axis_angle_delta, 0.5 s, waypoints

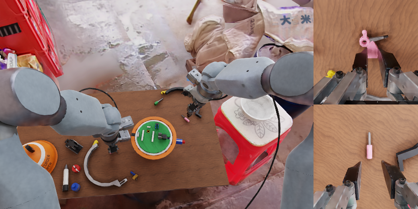R 535 -159 518, 3 14 -99, 62 -78 -9, 30. L 407 208 467, -2 13 -99, -94 -34 -2, 14. Camera 103 31 1381, 50 -4 -87, -8 -100 0

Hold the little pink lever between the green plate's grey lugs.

right position: 0.0 0.0 0.0; gripper: 3.0
left position: 0.1 0.0 -0.2; rotation: 0.19 -0.97 -0.14 0.3; gripper: 3.0
